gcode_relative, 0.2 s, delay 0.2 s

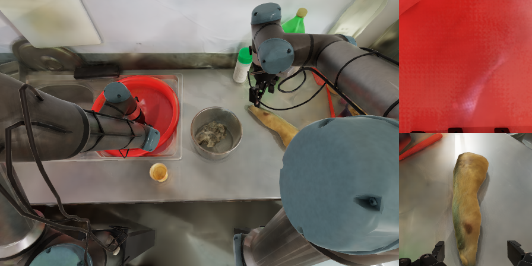R 516 -270 300, -24 -25 -94, -72 69 0, 84. L 492 228 77, 0 -8 -100, 50 86 -7, 34. Camera 108 -2 938, 39 -3 -92, -2 -100 2

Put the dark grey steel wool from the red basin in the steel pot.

T2 G91 G1 X0.0 Y27.0 Z-1.7 A0.0 B-0.6 C-7.9 S87.3
